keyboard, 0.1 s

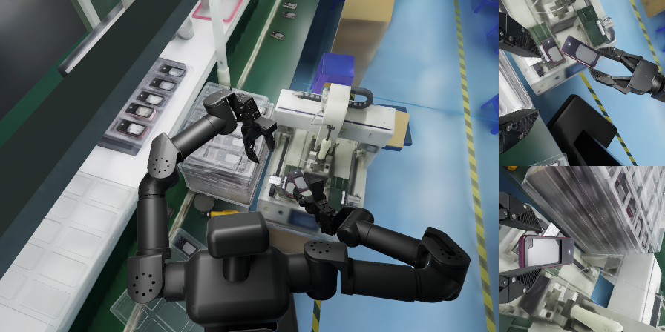R 213 1062 505, -20 60 77, 96 -4 28, 53. L 45 926 578, 32 89 -32, -73 1 -69, 75. Camera 1350, -1 87 50, 100 1 0

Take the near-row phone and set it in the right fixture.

R> d11 f8 i1 e3 j1 x14 L> d1
